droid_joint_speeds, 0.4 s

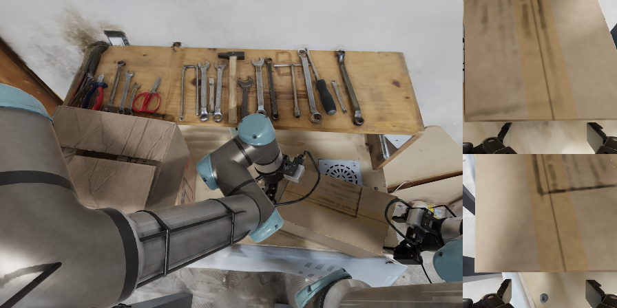R joints 29 -81 144 -143 -76 52, 316 -469 118, 13 28 -95, 91 -41 1, 88. L joints 37 -54 107 -151 -105 -119, 426 -158 122, -12 -28 -95, -91 42 -1, 87. Camera 171 -66 886, 43 8 -90, 8 -100 -5

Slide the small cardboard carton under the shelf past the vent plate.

[0.02, -0.04, 0.00, 0.04, 0.00, 0.02, 0.00, -0.01, -0.01, -0.01, 0.02, 0.00, -0.01, 0.00]
